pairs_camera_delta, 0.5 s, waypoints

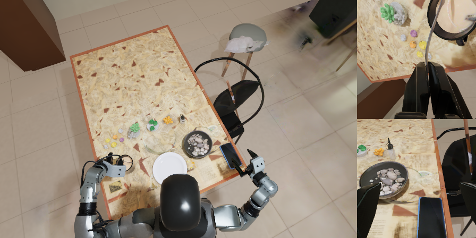R 281 164 898, -45 -64 62, 89 -38 25, 82. L -301 182 896, 2 -13 99, -22 97 14, 3. Camera 1082, 0 -43 -90

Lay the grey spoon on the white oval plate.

R: position x=+0 y=+0 z=+0 | L: position x=+57 y=+34 z=+43 rotation rx=-7.6 ry=+14.7 rz=-32.9 grip=-3
